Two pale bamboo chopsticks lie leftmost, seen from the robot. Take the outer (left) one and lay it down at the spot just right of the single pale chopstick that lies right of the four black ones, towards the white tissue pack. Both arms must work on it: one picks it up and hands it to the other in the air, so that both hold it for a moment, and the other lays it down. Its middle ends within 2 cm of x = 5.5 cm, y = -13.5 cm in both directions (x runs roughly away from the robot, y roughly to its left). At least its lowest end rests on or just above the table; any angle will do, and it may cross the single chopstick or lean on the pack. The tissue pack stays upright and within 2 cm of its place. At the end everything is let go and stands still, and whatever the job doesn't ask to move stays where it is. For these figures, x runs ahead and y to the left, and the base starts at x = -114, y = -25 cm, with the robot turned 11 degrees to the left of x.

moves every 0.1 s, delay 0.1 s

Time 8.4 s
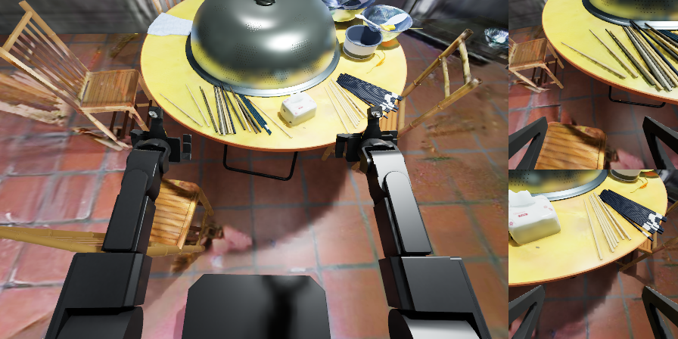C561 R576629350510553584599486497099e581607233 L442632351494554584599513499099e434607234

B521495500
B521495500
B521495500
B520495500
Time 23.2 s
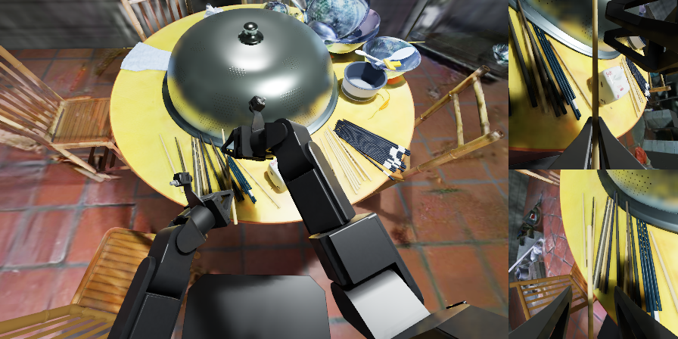C561 R486619330428565524569566531042e560605253 L489628306549546574573432493006e441605196

R498511503497499500500 L501506495
R496508502e507496511 L500506496
R494505503498499501500e508495513 L500506496
R496506503499497500500 L500506496
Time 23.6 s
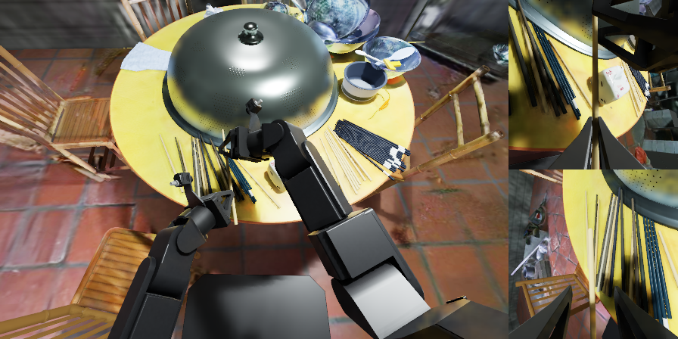C561 R483621331425563521566568530042e561605255 L489629305549546574573432494006e441605196

R499508504 L500505496
R501507502 L500503498
R501503501
R501502501
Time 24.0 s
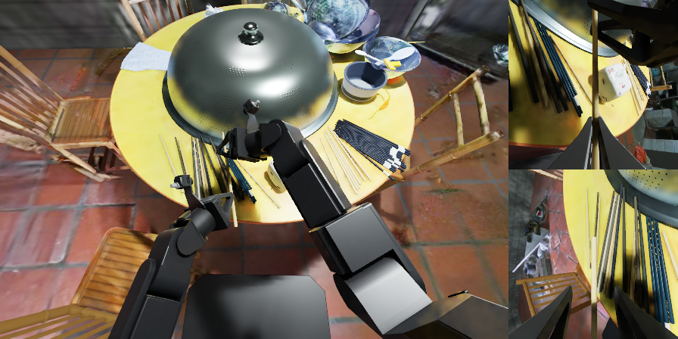C561 R483623331425564520566569530042e561604257 L489630305549547574573432494006e441605196

R501502502
R501502501
R501501502
R501501501
R501501501
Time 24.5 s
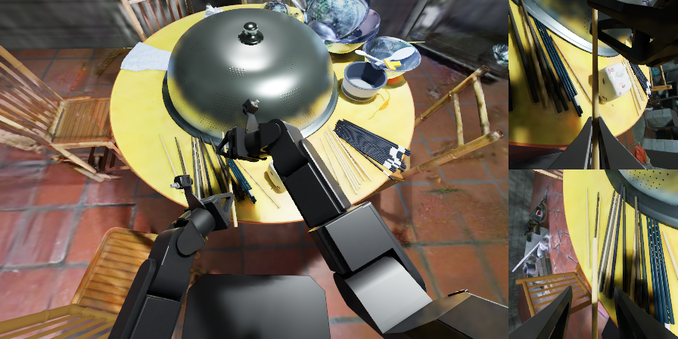C561 R483623331425564520566568530042e561604257 L489630304549547574573432494006e441605196

hold
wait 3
R500501500500500500460
R500501500500500500460
R501501500500500500473
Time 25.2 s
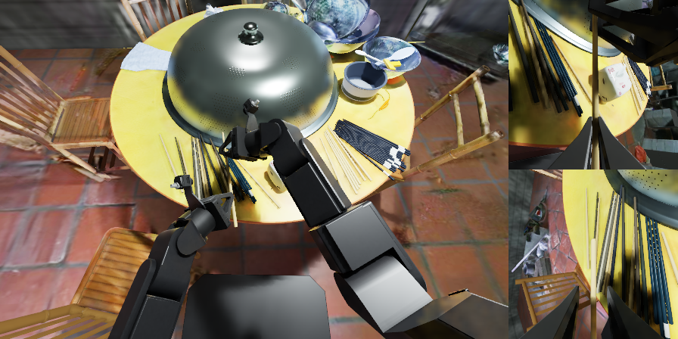C561 R483623331426564520567568530006e562604257 L489630304549547574573432494006e441605196

R501500500500500500493
hold
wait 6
L500500500501500500526
L500500500501500500526
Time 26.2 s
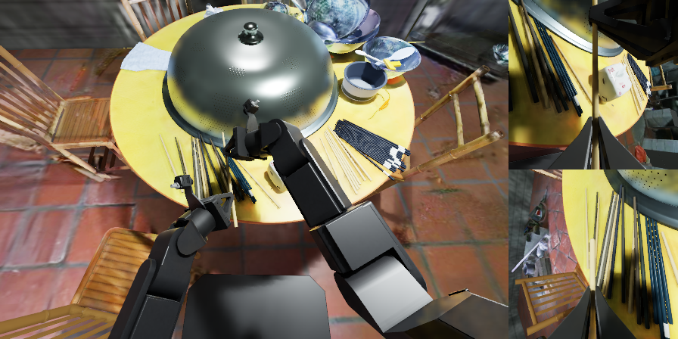C561 R484623331426564520567568530004e562604257 L489629305549546574573432494019e441605196

L500501500500500500520
hold
hold
hold
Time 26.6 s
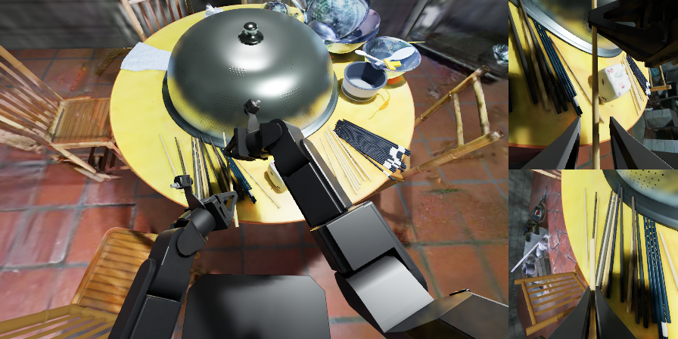C561 R484623331426564520567568530004e562604257 L489630305549546574573432494030e440604195

hold
L498498496500500500506
L496496493500500500506
R501501503501499496497 L492492487500500500514
R505502507501498492497 L488487485501500500512
R509503512503495487497e512487526 L487484485502499500517
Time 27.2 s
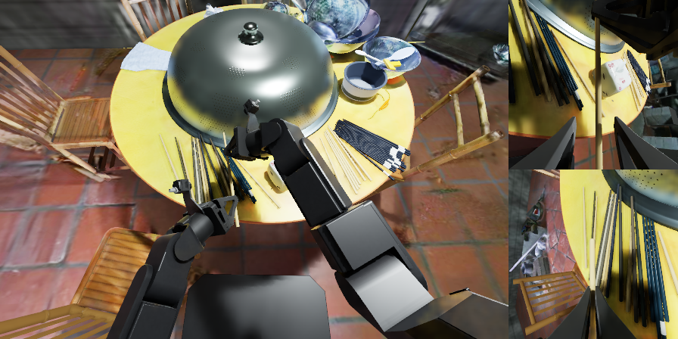C561 R484623332428567519569565531004e563602260 L488629300550547572573432494044e439603192

R514508516504494483497e515483531 L485484486502499500511
R519517516504494480497 L485483486502499500516
R516521513503495481497 L484483486502499501511
R512523509503494481497 L485483485502499501511
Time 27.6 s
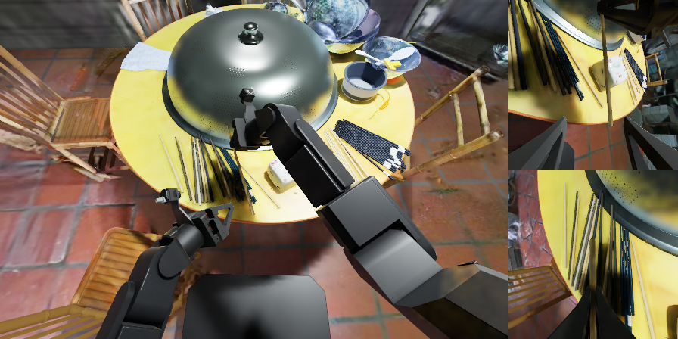C561 R489626339446582519580543542004e566596271 L483625293550547573573432494065e435599184

R513523510503494481497 L486483485502499501506
R514524510503495481497 L487485489
R514526509503495481497 L490487493
R511527505502494481497e498485520 L493490498
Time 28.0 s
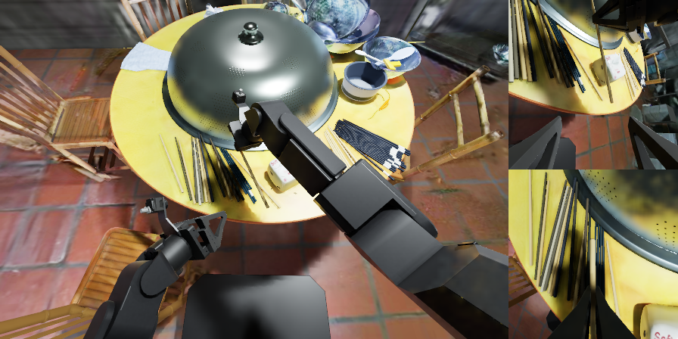C561 R492633342464591520584523549004e565592278 L480622289550547573573432494069e433596180

R509526505502494481497e495484520 L495492500
R509525506504494481497 L496493501
R508525504503496483497 L496494501
R504519499500497489497 L496494501
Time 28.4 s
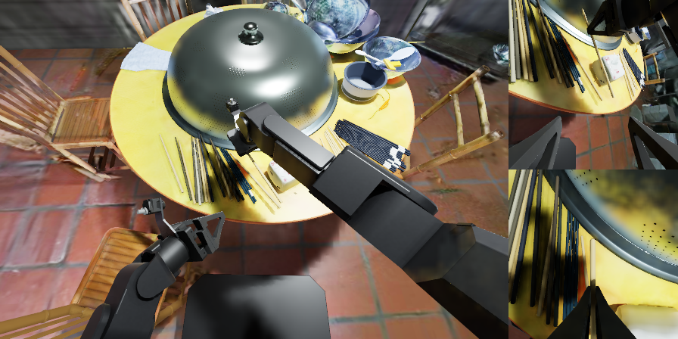C561 R497643345488597522583498556004e563587284 L480622288550547573573432494069e432595179

R497513498501496491497 L496494501
R497510501502496491497 L497496501
R497511500501497491497 L498498501
R497511500501497492497e488492509
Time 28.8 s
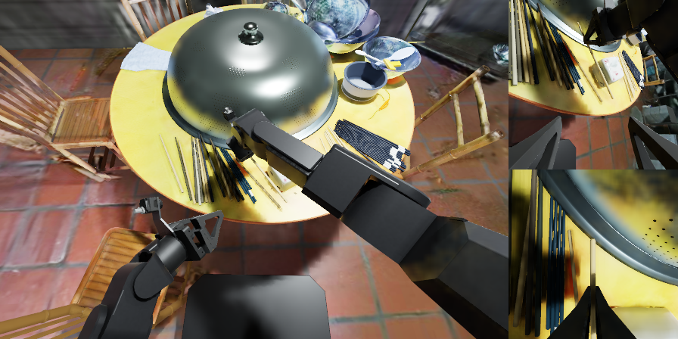C561 R497646345498597524580487559004e560585286 L479620289549546574573432494069e432595179

R497508499501498494497e492493508
R499507500501499496497
R498508499
R497510498500499498497
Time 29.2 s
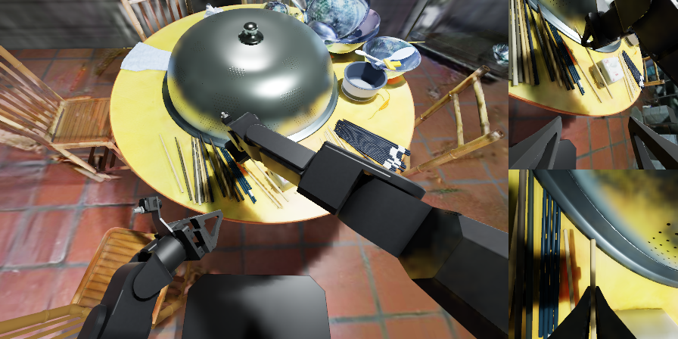C561 R498649345501597525579483559004e558583288 L479620289549546574573432493069e432595179

R497508497
R497505497
R497503498
R497502498
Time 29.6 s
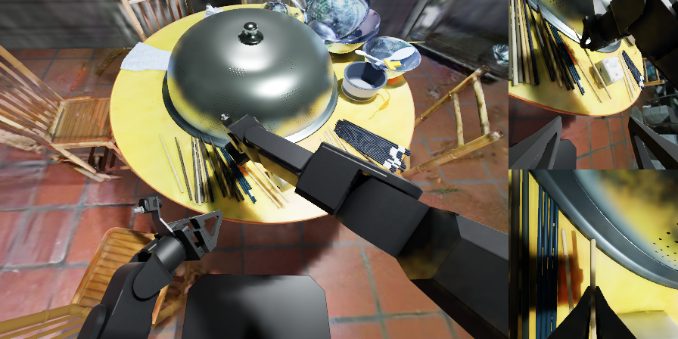C561 R498650345502597525578483560004e557583288 L479620289549546574573432493069e432595179

R497502498
R497502498
R498502498
R499502499
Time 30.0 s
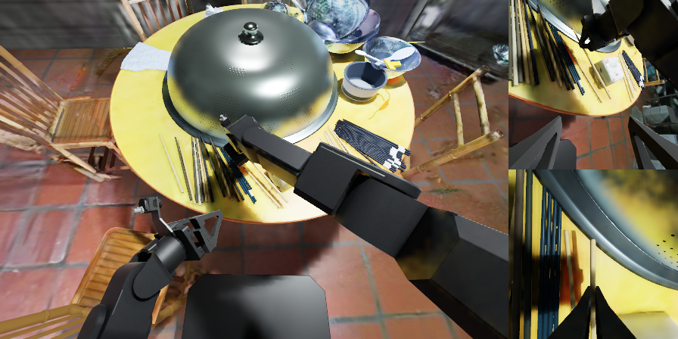C561 R497650345502597525578482560004e557583288 L479620289549546574573432493069e432595179

R500502499
hold
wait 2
R499503498
R498505497
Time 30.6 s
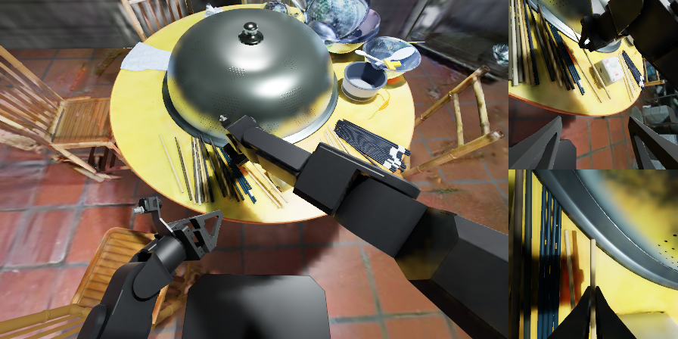C561 R497650345502597526578482560004e556583288 L479620289549546574573432493069e432595179

R498507496
R498509494
R500511493498500499497
R500513493
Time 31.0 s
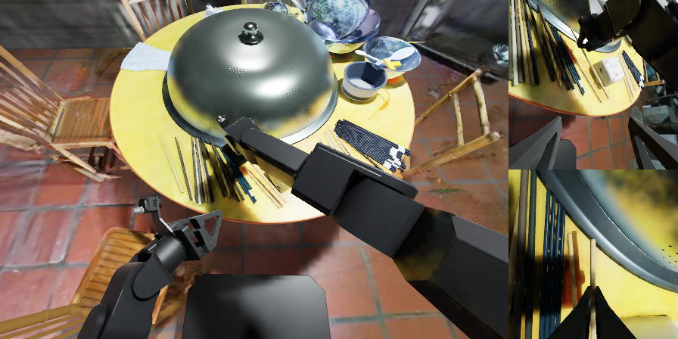C561 R496651345503597526578482560004e555583288 L479620289549546574573432493069e432595179

R501513495
R501512495
R501511495
R501510495
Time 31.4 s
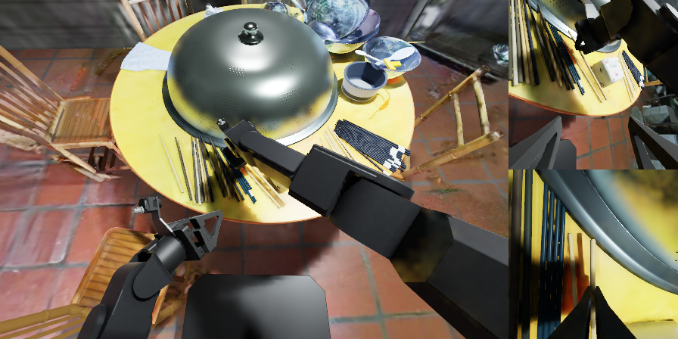C561 R496654345503597526578481560004e554584287 L479620289549546574573432493069e432595179

R500508495
R500508494e500499502
R500507495e501498502
R503504499
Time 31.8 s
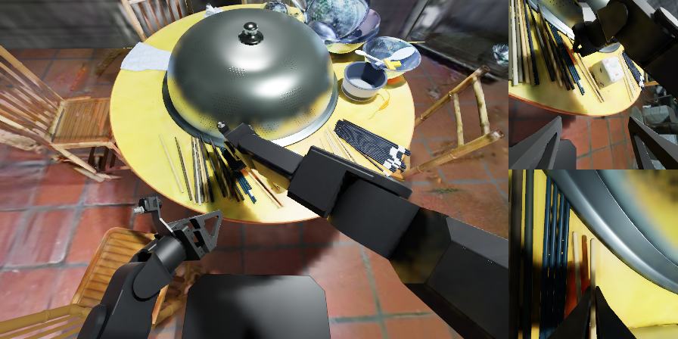C561 R495656343503597524577483561004e553583287 L479620289549546574573432493069e432595179

R504501502
R504500502
R503500502
R503500502
R503500502
R503500502
R502499502
R501499502
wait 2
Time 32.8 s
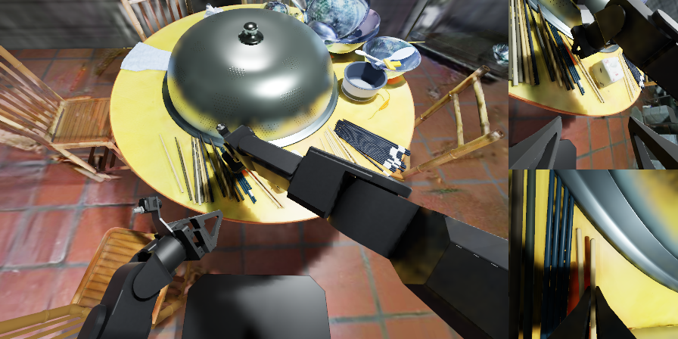C561 R495656343503597524577483561004e553583288 L479620289549546574573432493069e432595179

hold
hold
R500501500500499500514
R500501500500499500511
R500500500500500500509
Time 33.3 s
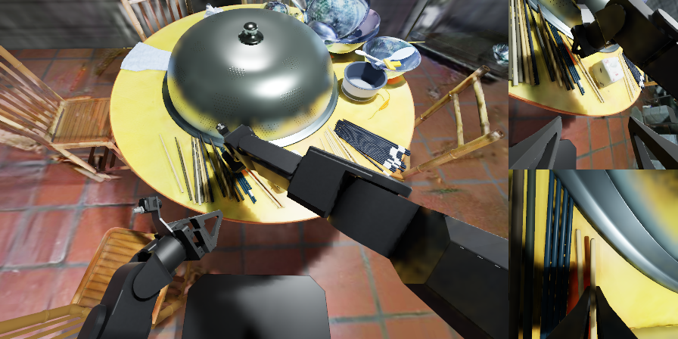C561 R495656343503597524577482561014e553583288 L479620289549546574573432493069e432595179

hold
hold
hold
R500489499
R500478499
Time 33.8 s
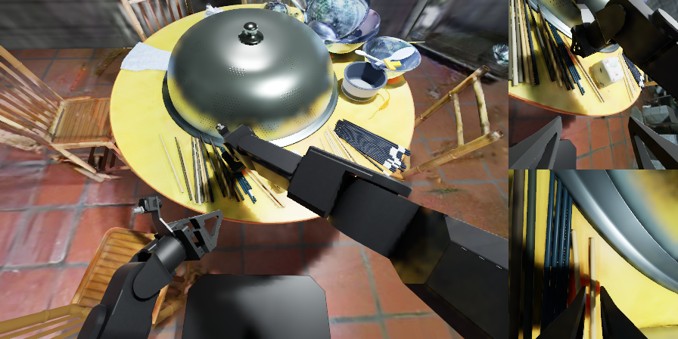C561 R496656342504597523577482561014e555583288 L479620289549546574573432493069e432595179

R500461500503499502513
R501450500505499503513
R504446496508497506529
R506447491510496508523
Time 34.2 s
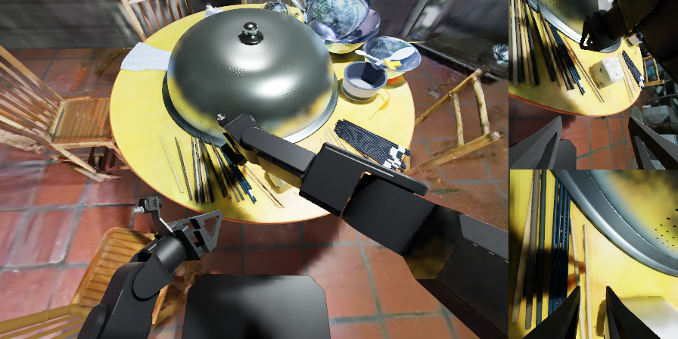C561 R497640341502596526578482560035e562583288 L479620289549546574573432493069e432595179

R509459487508497508525
R510472483506498507514
R505489485503499504507e518501495
R501499489e509500498
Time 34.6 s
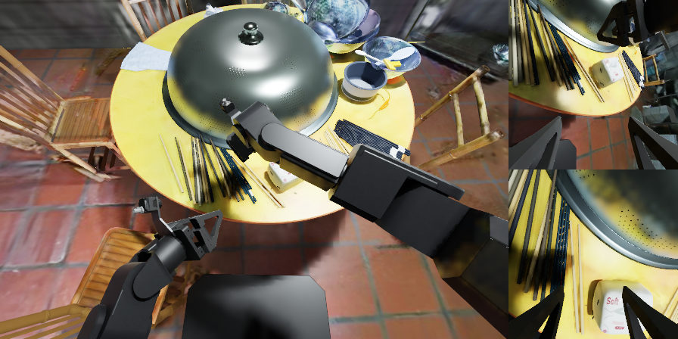C561 R501627338494593535578482560059e572582287 L479620289549546574573432493069e432595179

R500502495
hold
hold
hold
hold
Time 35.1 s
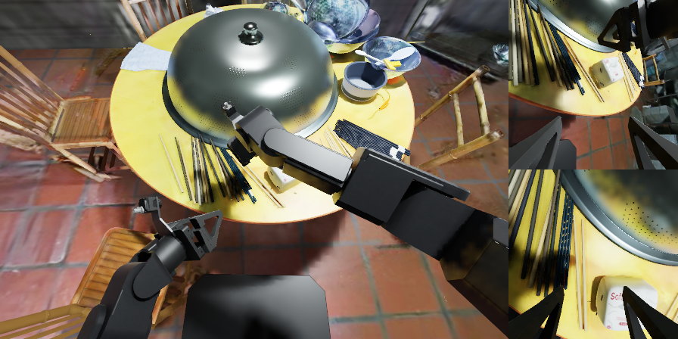C561 R500628336494594535577483561059e574582286 L479620289549546574573432493069e432595179

hold
hold
hold
hold
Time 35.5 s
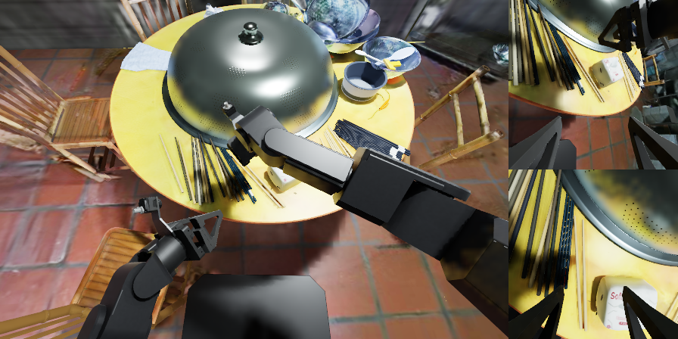C561 R501628336494594535577482561059e574582286 L479620289549546574573432493069e432595179

hold
hold
hold
hold
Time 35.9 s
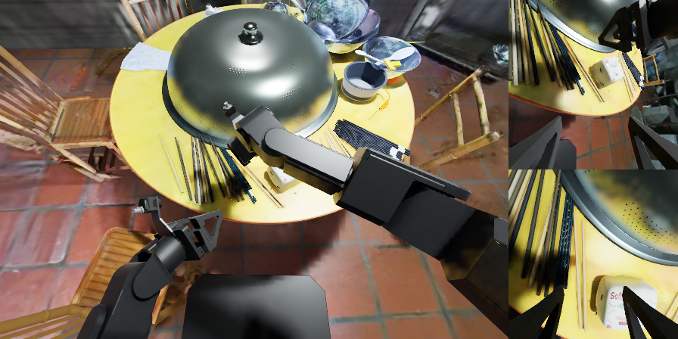C561 R501628336494594535577482561059e574582286 L479620289549546574573432493069e432595179

hold
hold
hold
hold
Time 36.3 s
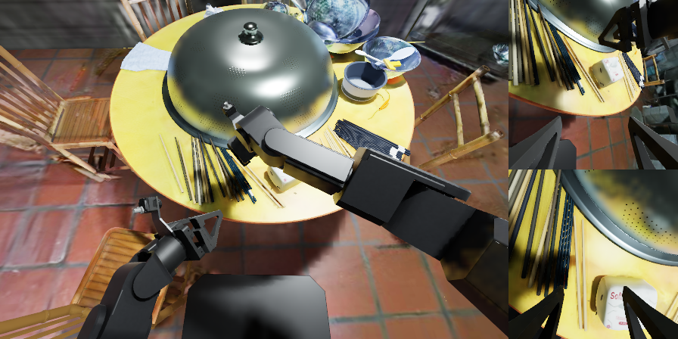C561 R501628336494594535577482561059e574582286 L479620289549546574573432493069e432595179

hold
hold
hold
hold
